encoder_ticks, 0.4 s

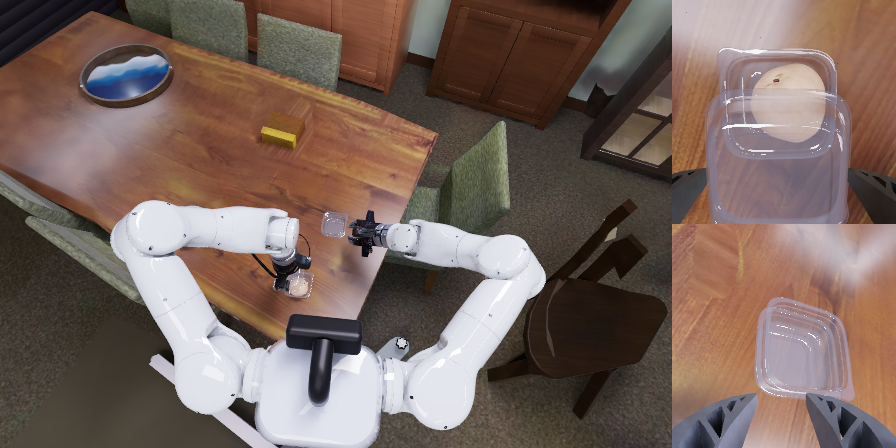R joints 15 -54 -55 -94 57 -6 3, 521 -37 98, 40 61 -68, 88 -6 47, 26. L joints -36 -57 57 -115 -63 38 -33, 345 150 101, 0 -1 -100, -100 5 0, 76. Camera -101 -21 1208, 51 3 -86, 8 -100 1
2220,1431,1421,978,2693,1978,2088,26,1637,1400,2702,744,1328,2482,1677,76

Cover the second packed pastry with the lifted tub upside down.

2220,1431,1421,977,2693,1978,2088,26,1714,1368,2669,767,1305,2479,1737,70
